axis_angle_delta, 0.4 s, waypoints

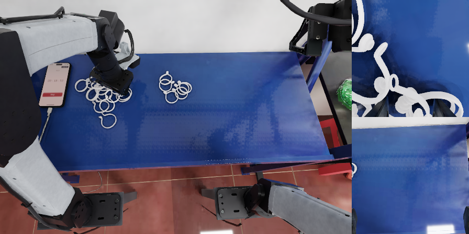R 271 -277 304, 45 0 -89, -2 -100 -1, 98. L 351 150 15, 0 0 -100, -52 -86 0, 42. Camera 51 -1 556, 34 -5 -94, -4 -100 3

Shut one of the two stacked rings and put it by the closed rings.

right position: 0.0 0.0 0.0
left position: -0.3 -0.2 0.0; rotation: 0.00 0.51 0.86 0.2; gripper: 6.2
